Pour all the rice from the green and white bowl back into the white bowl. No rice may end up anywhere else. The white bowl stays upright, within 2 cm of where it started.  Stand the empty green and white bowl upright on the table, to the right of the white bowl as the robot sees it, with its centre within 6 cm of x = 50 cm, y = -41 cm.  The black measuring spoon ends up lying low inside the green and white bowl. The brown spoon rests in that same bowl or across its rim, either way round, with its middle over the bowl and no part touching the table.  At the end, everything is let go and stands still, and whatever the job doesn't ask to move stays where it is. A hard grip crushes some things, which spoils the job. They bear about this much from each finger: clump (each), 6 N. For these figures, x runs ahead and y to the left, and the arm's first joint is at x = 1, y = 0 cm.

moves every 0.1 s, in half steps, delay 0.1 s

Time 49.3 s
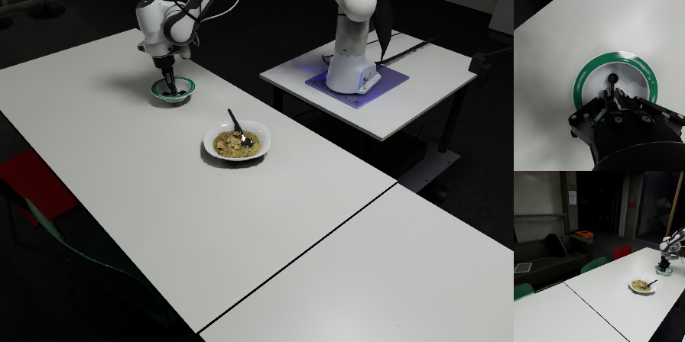C541 R428722626515599503521500402022e518592637

R503500500500500497509
hold
hold
R503498500
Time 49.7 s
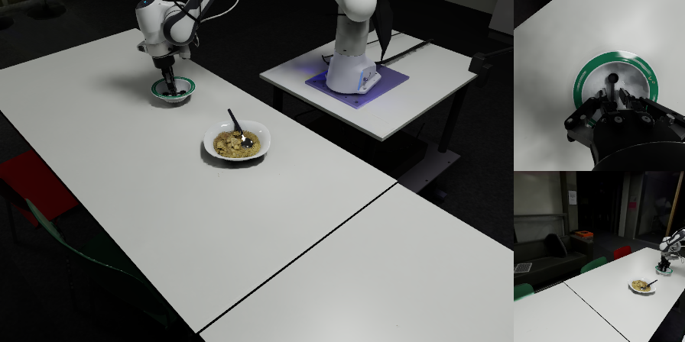C541 R428723626515599503521500402035e518592637

hold
hold
hold
R501490498
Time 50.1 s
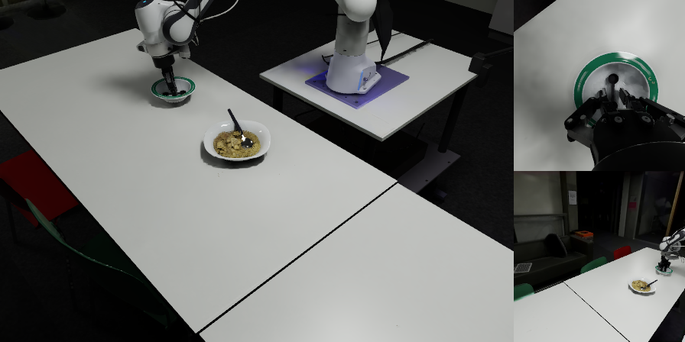C541 R428722627516599504521500402035e518593637

R503480497
R503454497
R505432494499502502500
R516416487498510499500
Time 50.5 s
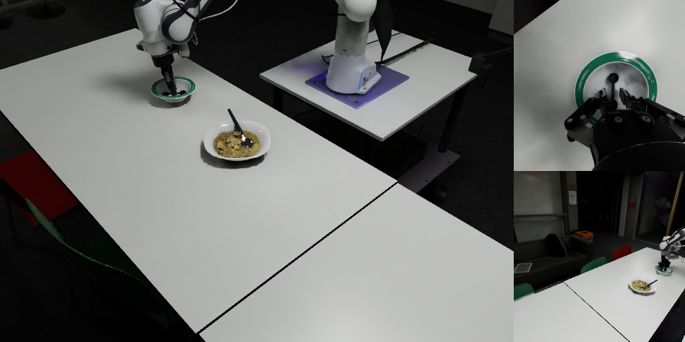C541 R428721627516599504521500402035e518592637

R530408481497516497500
R549424471497528495500
R564444462495538493500
R580468455495548490500
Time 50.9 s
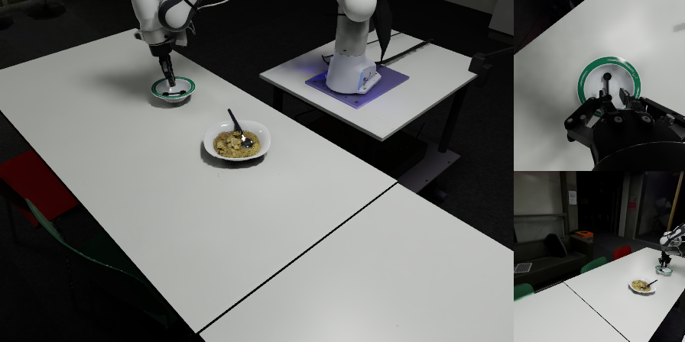C541 R429710624518598501514499401035e521587637

R588482452495552490500
R592490450496556489500
R594490448496556489500
R592488450496558489500
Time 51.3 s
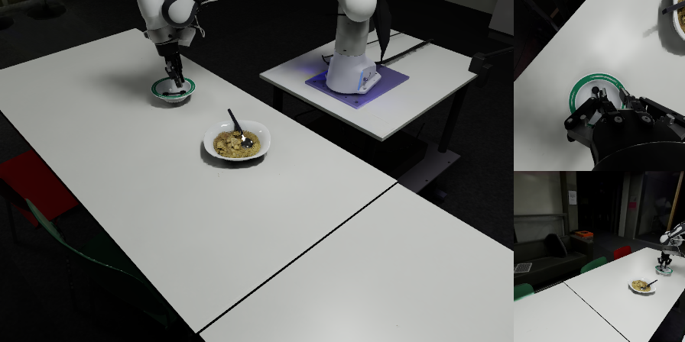C541 R438708617523597493491495401035e525582636

R590486450496558492500
R587486453498558493500
R587488453498558493500
R589488455498558493500
